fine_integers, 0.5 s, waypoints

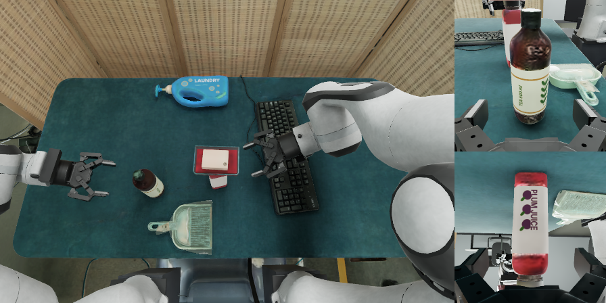R 394 -101 142, -20 88 -42, -97 -22 0, 85. L 351 333 126, -8 -94 -34, -100 8 1, 85. Camera 142 -23 861, 37 -1 -93, -2 -100 0
39408,-10119,14153,-17186,13701,11008,8476,35085,33305,12588,13929,-14946,9709,8491

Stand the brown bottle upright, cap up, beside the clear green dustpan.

39402,-10128,14158,-17178,13704,11014,8500,35054,33042,12794,13948,-15001,9694,8500
